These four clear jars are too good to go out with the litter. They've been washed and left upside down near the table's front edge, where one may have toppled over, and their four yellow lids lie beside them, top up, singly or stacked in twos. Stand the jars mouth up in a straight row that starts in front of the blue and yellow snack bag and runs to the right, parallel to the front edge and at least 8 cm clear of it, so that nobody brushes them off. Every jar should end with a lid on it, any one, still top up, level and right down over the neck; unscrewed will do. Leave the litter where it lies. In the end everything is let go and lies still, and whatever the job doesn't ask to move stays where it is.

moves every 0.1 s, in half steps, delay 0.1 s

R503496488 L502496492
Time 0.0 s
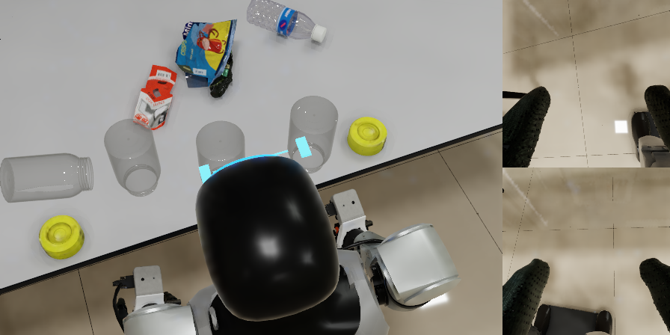C558 R536779389459565564590517541074e555711333 L448796355467577554594526521074e470718310

R506490479 L504494485
R510480465 L507484475
R507470460 L513474475
R511460455506498500500 L517470463
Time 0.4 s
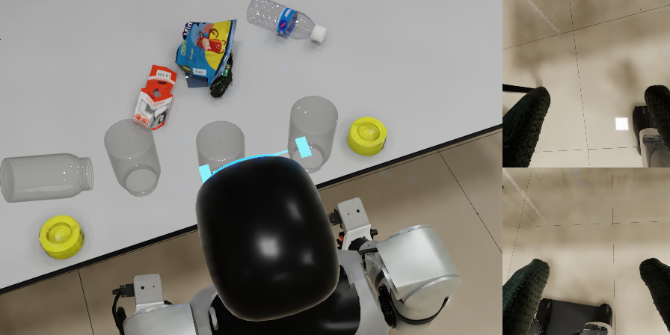C558 R539779383460567563590517540074e557712324 L449796349466578552594526522074e472719301

R513448460511496499500 L517466463
R523434498528490496500 L498444477513496499500
R528422533544484492500 L481424493521492500500
R538388548549488495500 L460390509532486499500
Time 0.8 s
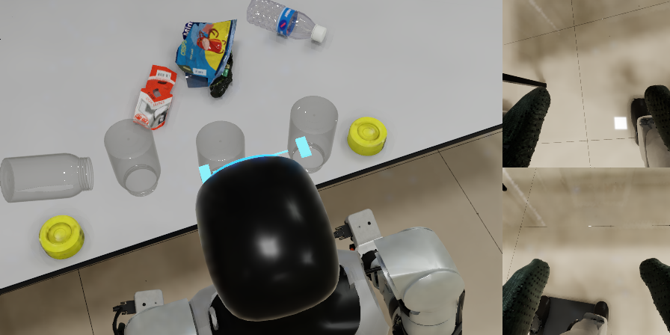C558 R541772376459564565590514542074e561711312 L451791342466578553594526522074e476719289

R549360539548496501500 L444370513538482498500
R516340530541504510500 L443350511540482499500
R481340522532512513500 L451344503538486498500
R450368507526516512500 L458338501538488498500
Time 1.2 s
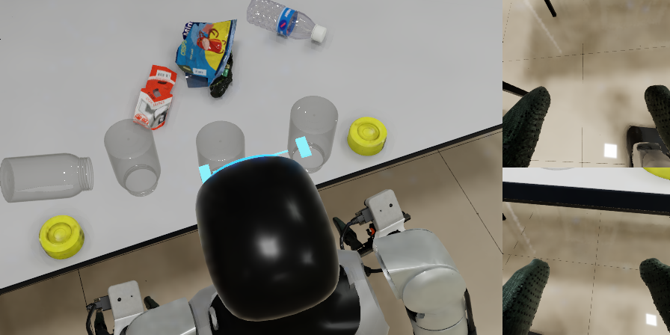C558 R546749383456543579588501548074e565708306 L444769343462565565592518536074e478714277

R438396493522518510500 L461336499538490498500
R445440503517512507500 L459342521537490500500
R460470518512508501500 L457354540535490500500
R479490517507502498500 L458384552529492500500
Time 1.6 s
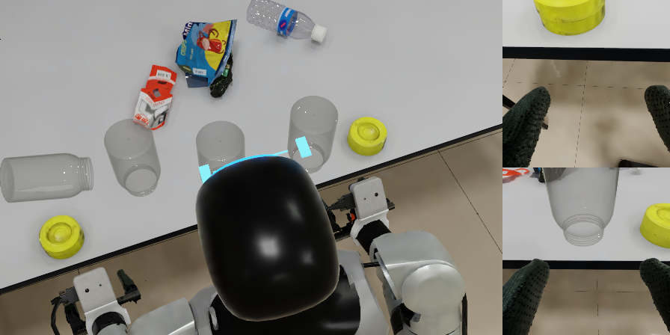C558 R537733384462529588592503539074e560707299 L437742346458550575589508545074e479711272

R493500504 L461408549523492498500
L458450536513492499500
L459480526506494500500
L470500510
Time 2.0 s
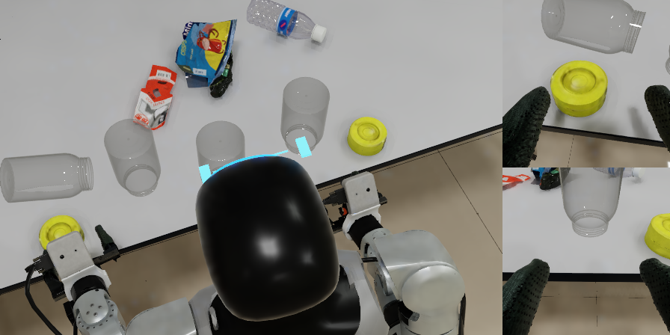C558 R535732386462528588592502539074e558708300 L430728356456539581588500548074e473716280

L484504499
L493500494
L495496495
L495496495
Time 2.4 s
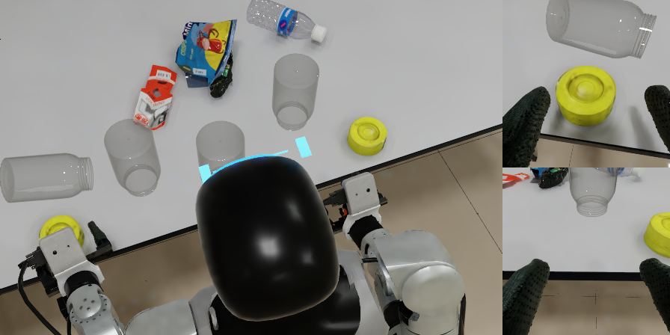C558 R535732385463528588592501539074e558708300 L428728357455539580587500549074e472716282

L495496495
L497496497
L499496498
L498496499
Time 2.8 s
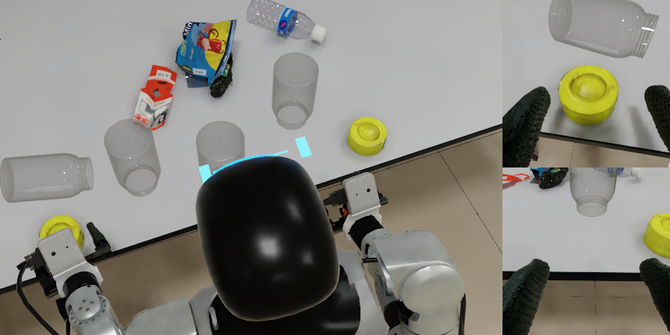C558 R535732385463528588592501539074e558708300 L428728357454539580587500550074e472716282

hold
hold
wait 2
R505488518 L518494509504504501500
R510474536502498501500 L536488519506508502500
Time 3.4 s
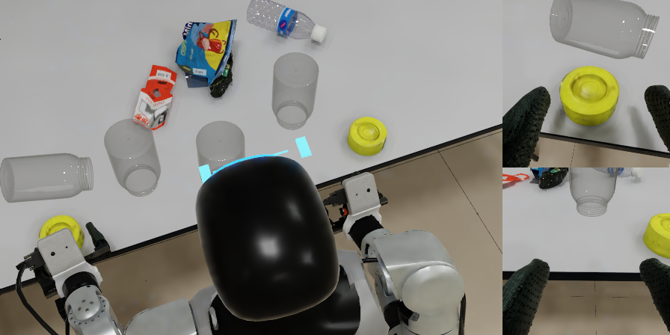C558 R535732386463528588592501539074e559708301 L428728357454539580587500549074e472716282

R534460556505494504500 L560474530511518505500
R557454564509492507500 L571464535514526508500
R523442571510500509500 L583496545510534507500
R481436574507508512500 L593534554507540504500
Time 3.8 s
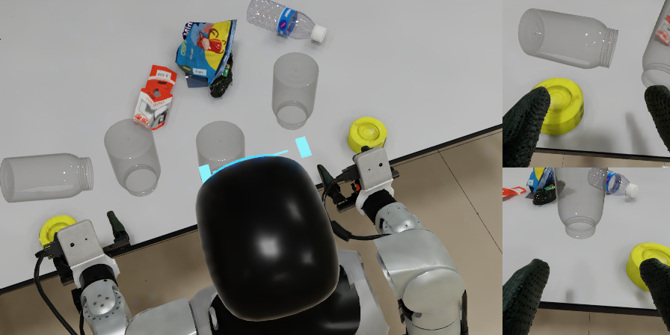C558 R540725396459524588590498543074e562710309 L438724362463533587592499539074e473716281

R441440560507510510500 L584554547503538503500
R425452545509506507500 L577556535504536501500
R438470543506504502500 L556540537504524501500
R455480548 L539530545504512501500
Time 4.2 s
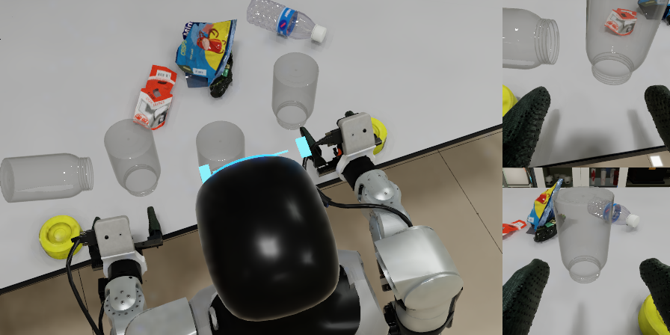C558 R530714406461516591592502540074e558712320 L451731369482530594598499519074e473716281

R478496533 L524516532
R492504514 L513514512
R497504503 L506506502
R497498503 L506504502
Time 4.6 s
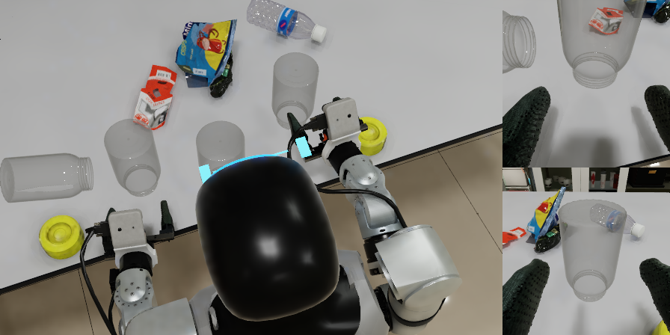C558 R526713411462516591592501539074e555713325 L454734374486528595599499515074e473717285

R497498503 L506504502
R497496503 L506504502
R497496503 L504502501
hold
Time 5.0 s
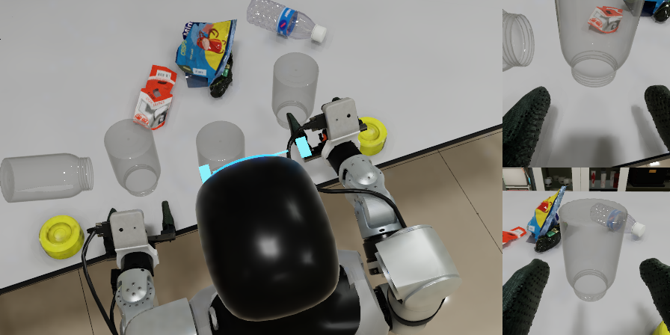C558 R526713411462516591592501539074e555713326 L455734374486528595599499515074e473717285

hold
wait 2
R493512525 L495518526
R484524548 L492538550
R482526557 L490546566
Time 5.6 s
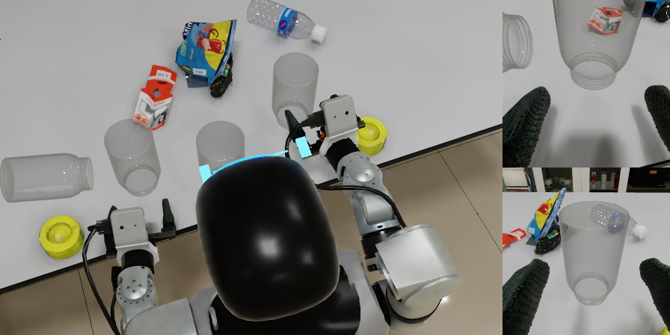C558 R524713414461516591592501539074e554712328 L454735377486527595599499515074e473718288

R485524552 L489544568
R489516538 L491528562
R493512531 L491520554
R499504516 L493510540
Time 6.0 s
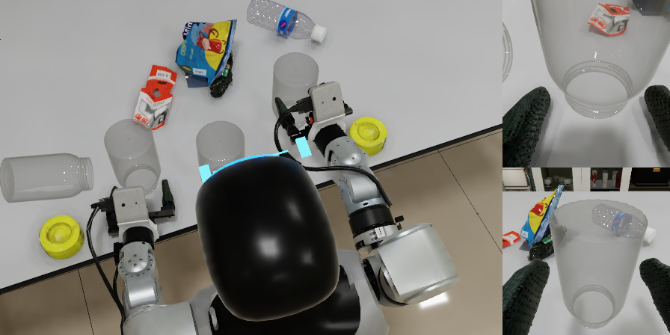C558 R521717422461516591592502539074e551711335 L453741389486528595599499515074e470719300

R502498509 L495506532
R503496503502500501494 L496504515
R503496503502500501494 L498502508
R501494504504500501488 L498502501498500499494
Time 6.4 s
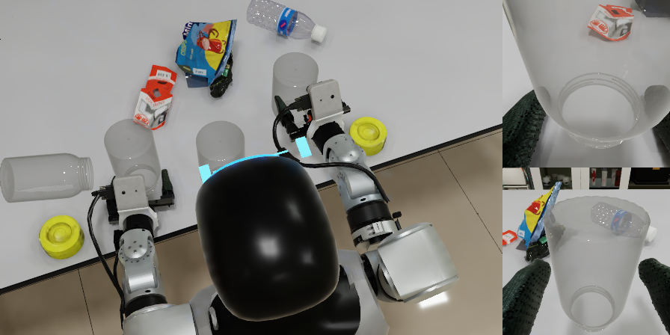C558 R521718423462517591592502539071e550710337 L452741393486528595599499515074e469719305

R501494504502500501488 L498502501498500499494
R502490492502500501494 L499504502498500499488
R506486479502498501494 L499504502498500499494
R509486469502498501494 L498494499498500499494
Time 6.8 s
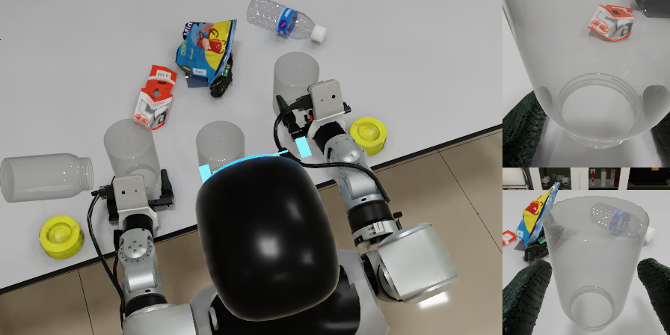C558 R521718423462516591592501538070e551710337 L452741394486528595599499515072e469719305

R505490468502498501504 L500484500498500499494
R501498473 L500476500498500499504
R497504480 L498472499
R495502488 L498474501
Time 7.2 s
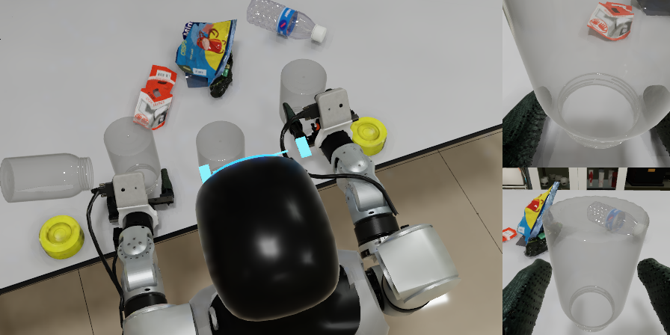C558 R524717418463516591593500538070e553712332 L452740393486531594599499515072e469719305

R495498495 L498482501
R495496496 L498488501
R497498497 L498488501
R497498497 L498488501
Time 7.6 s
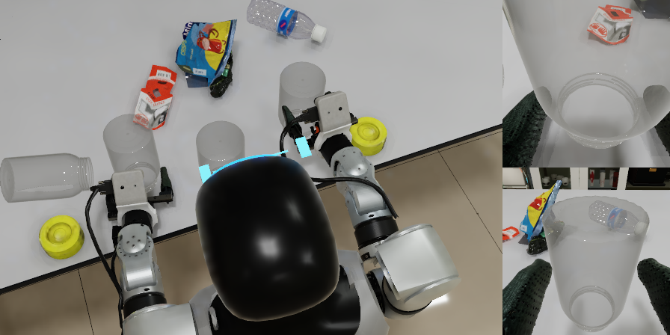C558 R524717417462516591592501538070e553712331 L452739393486531594599500515072e469719305

R497498497 L498490501
R496498499 L499494502
hold
hold
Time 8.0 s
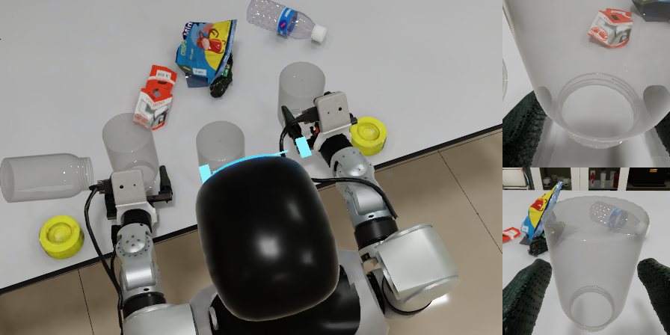C558 R523717417462516591592501539070e553712331 L452738393486530594599500515072e469719305

hold
hold
R501500498500500500514
R501500498500500500505
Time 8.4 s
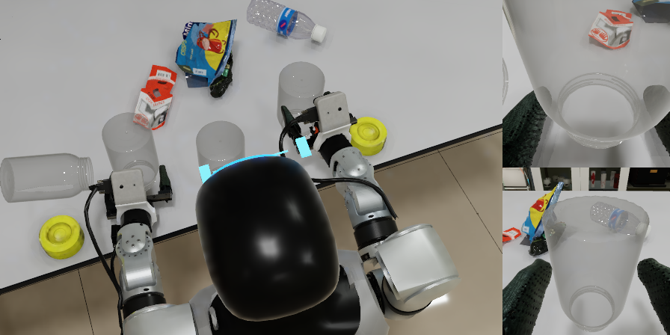C558 R523717417462515591592501539070e553712331 L452738393486529595599500515072e469719305

hold
hold
R505496491
R508490479
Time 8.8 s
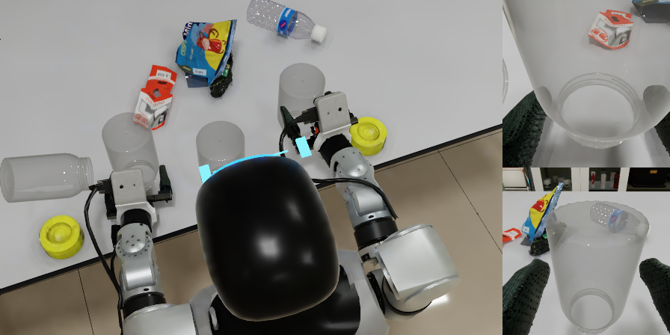C558 R523717417462515591592501539074e553712330 L452738393486529595599500515072e469719305

R520474458
R529460444
R522456429
R514460423500496500500
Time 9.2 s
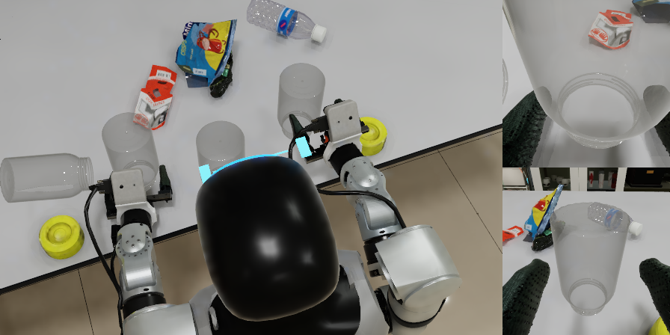C558 R527714411463516591593500538074e555713325 L452738393486529595599500515072e469719305

R477498441496486499500
R440528462492476498500
R418556452489466495500
R414572430486462490500
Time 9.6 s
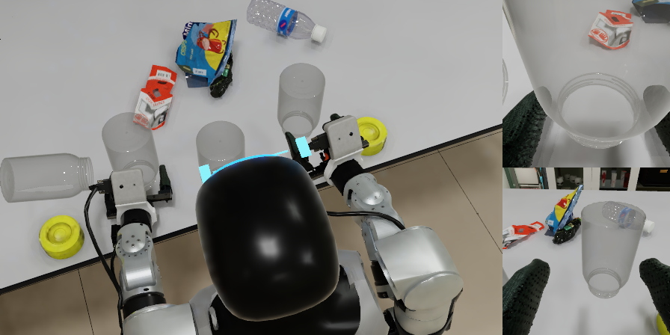C558 R523713399454518587589501546074e558712316 L452738394486529595599500515072e469719305

R422574417489456488500
R431574416490454491500
R449568429493458494500
R459562440495462496500
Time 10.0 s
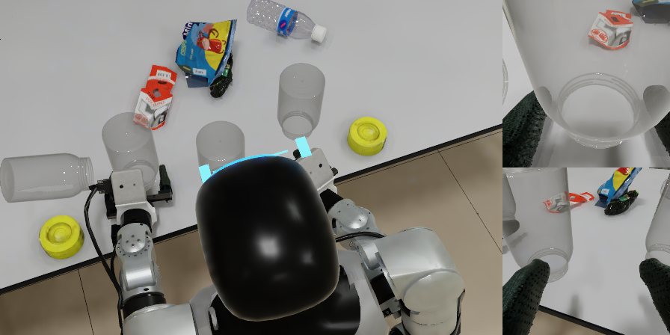C558 R510725386435526571574501567074e560711312 L452738394486529595599500515072e469719305

R462550460497476497500
R460544472497488497500
R473528486
R490518493
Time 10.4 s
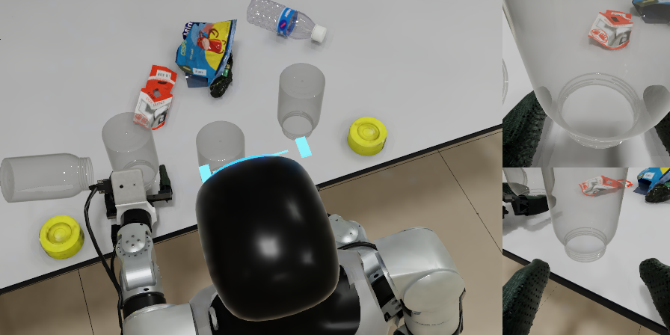C558 R503732379425527561563502577074e561711312 L452738394486529595599500515072e469719305

R501510498
R502506499
R502506499
R502506499
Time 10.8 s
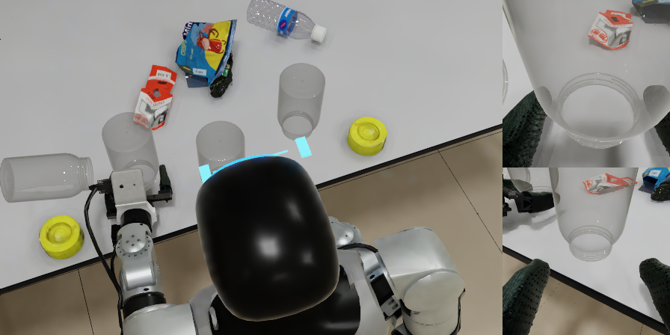C558 R502733379425528560563501578074e560711313 L452738394486529595599500515072e469719305

R502506499
R502506499
R501504498
hold
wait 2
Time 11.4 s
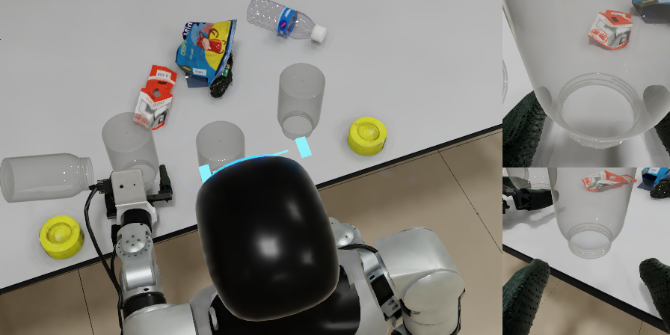C558 R502733379426528560563501577074e559711313 L452738394486529595599500515072e469719305

hold
R482518513
R465538529
R451542542
R448538543
R454526539
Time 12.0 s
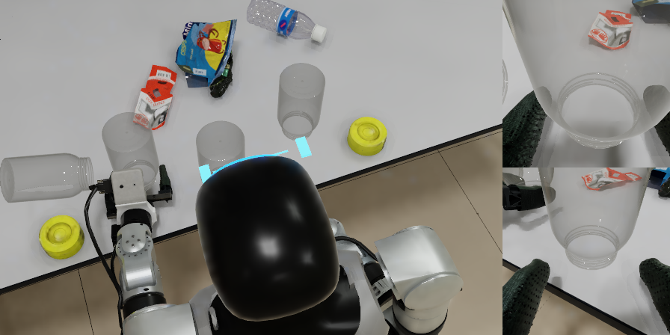C558 R495738384425528560563501578074e555713319 L452738394486529595599500515072e469719305

R459518534
R471508527
R477502523
R488502513
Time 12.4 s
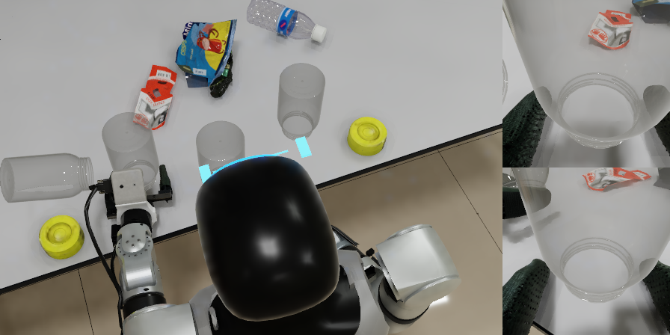C558 R488741390425529560563502578074e549713326 L452738394486529595599500515072e469719305

R493498509
R496496505502500501494
R496496505502500501494
R496496505502500501488
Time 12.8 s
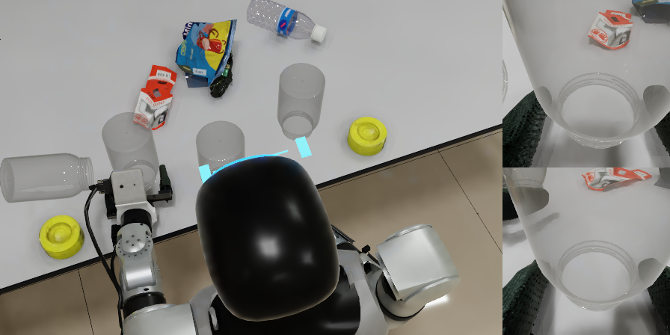C558 R487741391426529560563502577072e547713328 L452738394486529595599500515072e469719305

R496498505502500501488
R499486504502500501488
R499478504500500500488
R499472502500500500494
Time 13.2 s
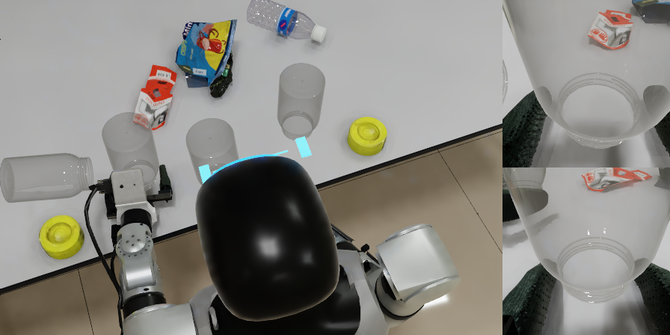C558 R487741391426529560563501577060e547713328 L452738394486529595599500515072e469719305

R498472501502500501494
R500482500502498501494
R500490500502498501504
R498494499
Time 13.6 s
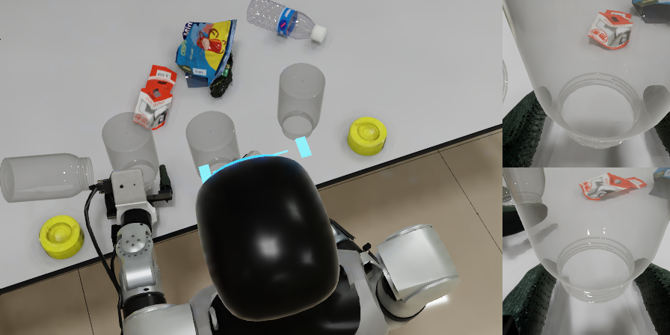C558 R487737392426529561564501577060e548713327 L452738394486529595599500515072e469719305

R498496499
R498496499
R498494499
R498496499
R498496499
hold
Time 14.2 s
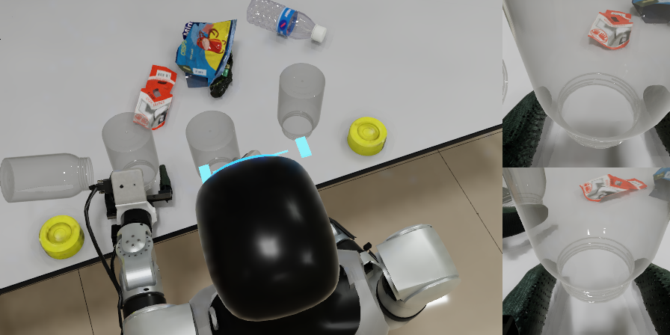C558 R487737392426529561564501577060e548713327 L452738394486529595599500515072e469719305

hold
R510482503507500496500
R522464504515502492500
R543442508531502480500
R559430511544504471500
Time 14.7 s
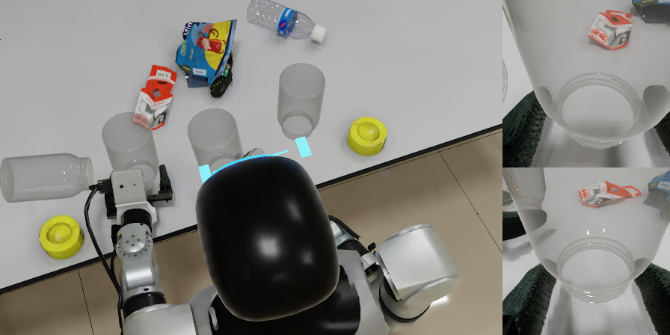C558 R489734392426528562563497577060e549713327 L452738394486529595599500515072e469719305

R575412515557506462500
R584402518563508460500
R590396521565510454500
R594398529564514452500
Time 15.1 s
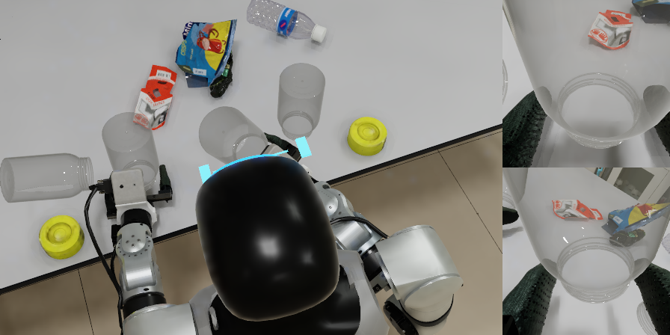C558 R502719394433521571559457568060e561711325 L452738394486529595599500515072e469719305

R599402541560518449500
R601406548559522446500
R603408554556526443500
R603406561554530443500
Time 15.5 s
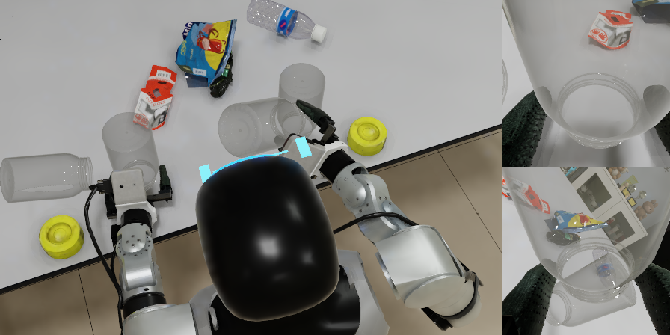C558 R517704400444513581542420542060e571707328 L452738394486529595599500515072e469719305

R604410567553532438500
R604414571550534435500
R608420575546536432500
R615426579545540432500
